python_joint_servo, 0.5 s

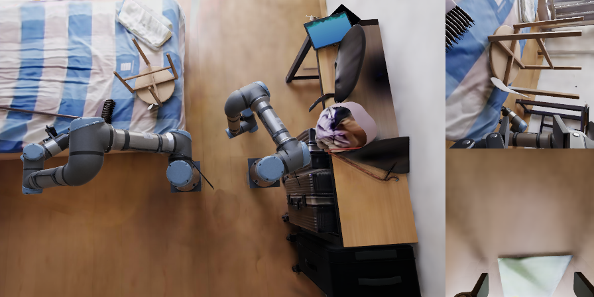R joints -68 -197 -83 37 84 191, 573 -151 12, 46 7 -88, -16 99 0, 87. L joints 1 -134 -78 -119 55 72, 279 701 619, 59 -71 -40, 25 -30 92, 48. Camera -112 16 2006, 17 -1 -99, -5 -100 0
right.servo_j([-1.187, -3.439, -1.442, 0.646, 1.463, 3.337])
right.gripper.move(0.087)
left.servo_j([0.018, -2.340, -1.356, -2.081, 0.959, 1.255])
left.gripper.move(0.048)

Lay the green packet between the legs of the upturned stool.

right.servo_j([-1.188, -3.451, -1.426, 0.641, 1.465, 3.334])
